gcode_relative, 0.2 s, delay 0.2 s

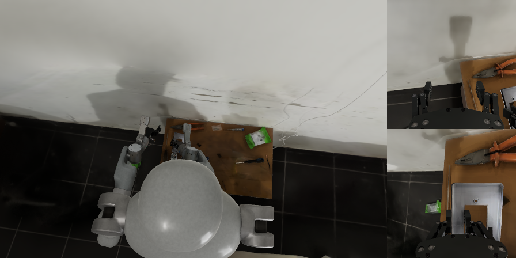R 398 103 89, 49 39 -78, 4 -90 -43, 20. L 453 230 186, 78 -13 -61, -16 -99 0, 69. Camera 38 -24 1435, 31 2 -95, 7 -100 0

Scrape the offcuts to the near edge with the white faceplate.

T1 G91 G1 X15.1 Y9.1 Z-2.4 A0.5 B1.7 C-4.3 S0.0
